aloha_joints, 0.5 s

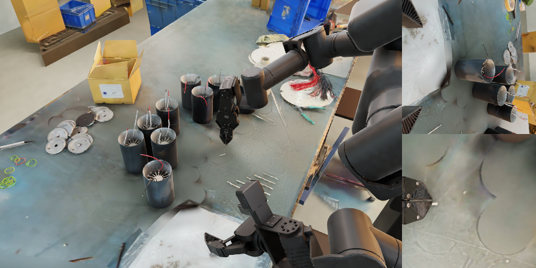R joints 121 -148 -98 -93 -161 -47 -74, 444 -125 30, -1 1 -100, -97 -26 1, 2. L joints 57 9 45 -161 24 49 -36, 260 316 210, 76 -26 -60, -31 -95 3, 108. Camera 91 702 881, 37 -64 -68, -87 -50 0
[0.989, 0.150, 0.791, -2.811, 0.418, 0.853, -0.626, 1.00, 2.118, -2.587, -1.703, -1.627, -2.813, -0.818, -1.295, 0.02]

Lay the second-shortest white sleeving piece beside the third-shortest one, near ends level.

[0.989, 0.150, 0.791, -2.811, 0.418, 0.853, -0.626, 1.00, 2.109, -2.581, -1.704, -1.641, -2.811, -0.825, -1.302, 0.00]
